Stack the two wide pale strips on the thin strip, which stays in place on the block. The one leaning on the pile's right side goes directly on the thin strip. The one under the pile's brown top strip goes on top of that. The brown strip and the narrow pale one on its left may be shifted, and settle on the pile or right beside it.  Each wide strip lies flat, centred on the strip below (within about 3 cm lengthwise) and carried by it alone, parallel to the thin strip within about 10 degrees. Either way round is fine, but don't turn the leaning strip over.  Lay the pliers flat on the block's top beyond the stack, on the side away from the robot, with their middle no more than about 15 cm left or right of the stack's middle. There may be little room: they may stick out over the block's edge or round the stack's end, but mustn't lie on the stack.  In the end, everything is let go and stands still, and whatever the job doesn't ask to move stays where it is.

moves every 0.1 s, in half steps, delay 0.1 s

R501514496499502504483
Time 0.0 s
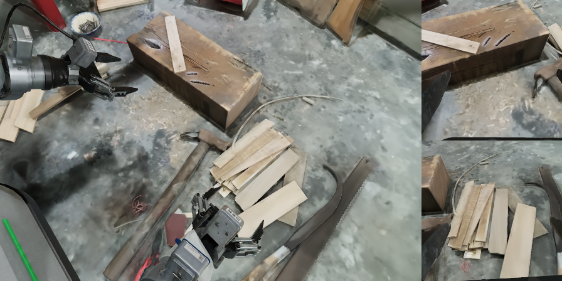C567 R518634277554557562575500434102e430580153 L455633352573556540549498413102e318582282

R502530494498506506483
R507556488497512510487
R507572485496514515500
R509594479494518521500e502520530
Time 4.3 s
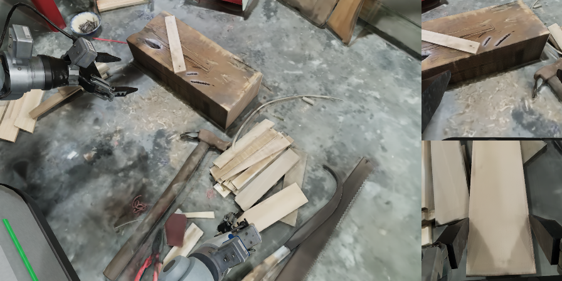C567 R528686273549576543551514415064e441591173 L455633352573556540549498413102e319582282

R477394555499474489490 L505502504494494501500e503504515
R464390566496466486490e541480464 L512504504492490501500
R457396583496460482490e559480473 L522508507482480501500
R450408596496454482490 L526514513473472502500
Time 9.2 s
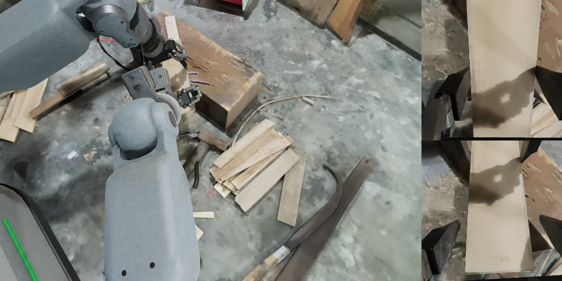C567 R481646347511573567592468521085e493576207 L478649366527594521593469518063e382595303

R503468444502514501500e559442473 Le477496536
R506468421502528504500e546452455 Le470494548
R516490408501538508500 L493502528
R525504413502546514500 L497504536498500503490
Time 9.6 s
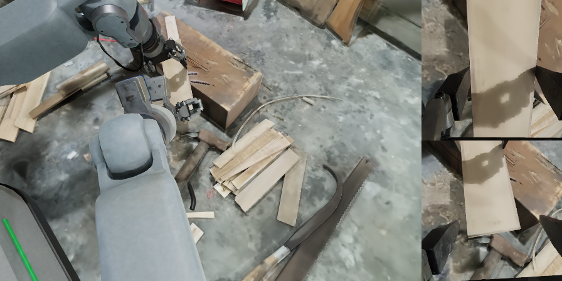C567 R484640335519573566595470506085e500569201 L479649367528594521593469517063e379594309

R555530426502554517500 L488510570495498509490e500472584
R579542445503556515500e475518470 L483512596496498512490e504460605
R602554461503556515500e488510496 L474516624499498514490
R617562467500554513500 L477520627498498516490
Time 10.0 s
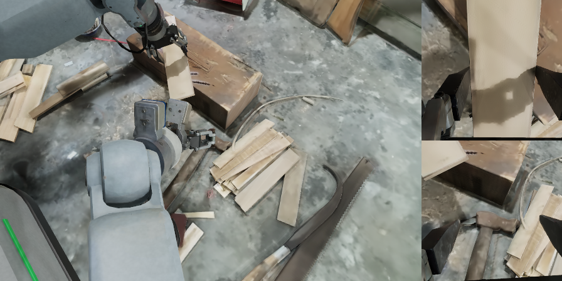C567 R496645323534574558593482469085e494574192 L478650381523596518595474517063e383589321

R623564472500556513500 L472520633495496516490
R621566473502556514500 L472518636495494516490e547422598
R620566470502556514500e486516534 L471534625496494515490e548420588
R622566468500556516500e490514545 L468550612499494514490
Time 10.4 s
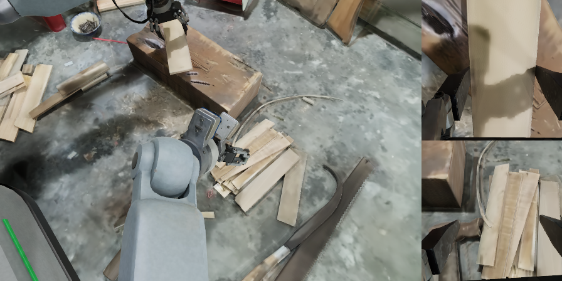C567 R520656318546577544576491436085e490578195 L476654404515598515597483517063e393577336

R611554475500550513500 L468564564497494510490
R601546478501544511500 L471564528498494506490
R572536480499532507500 L475548513500494503490
R551526484499522504500 L475528516500494503490
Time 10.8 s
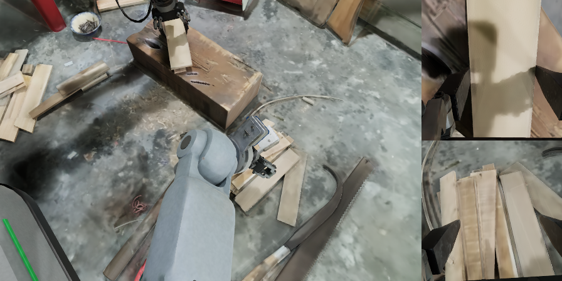C567 R540666314551581529552498415085e488580204 L475666413511598514598487517063e402568342

R522514494500510503500 L481508521502494501490
R508508496 L482500519503494502490
R501504498 L484498520503494502490
L484496520502494501490
